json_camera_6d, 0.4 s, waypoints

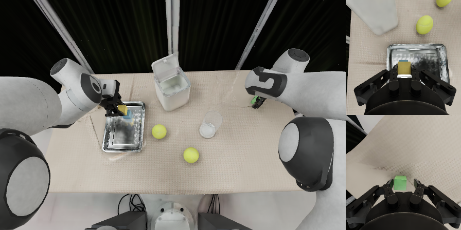R 417 -69 912, 1 40 92, -57 76 -32, 64. L -236 -26 851, 35 38 86, -3 92 -39, 32. Camera 853, -1 -39 -92
{"right": {"position": [0.417, -0.069, 0.912], "rotation": [0.819, 0.522, -0.237, -0.573, 0.756, -0.317], "gripper": 0.064}, "left": {"position": [-0.236, -0.026, 0.851], "rotation": [0.937, -0.114, -0.332, -0.028, 0.919, -0.394], "gripper": 0.032}}

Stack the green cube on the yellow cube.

{"right": {"position": [0.418, -0.075, 0.924], "rotation": [0.802, 0.544, -0.246, -0.597, 0.740, -0.311], "gripper": 0.064}, "left": {"position": [-0.229, -0.024, 0.860], "rotation": [0.930, -0.128, -0.346, -0.017, 0.922, -0.387], "gripper": 0.000}}
